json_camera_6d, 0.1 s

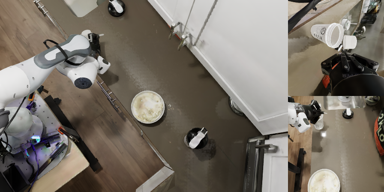R -225 -284 1458, 4 -69 73, -16 -72 -67, 3. Camera 1548, 1 -19 -98
{"arm": {"position": [-0.225, -0.284, 1.458], "rotation": [-0.987, 0.084, 0.138, -0.155, -0.722, -0.674], "gripper": 0.003}}

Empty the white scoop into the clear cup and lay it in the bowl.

{"arm": {"position": [-0.234, -0.283, 1.456], "rotation": [-0.987, 0.090, 0.132, -0.158, -0.670, -0.726], "gripper": 0.000}}
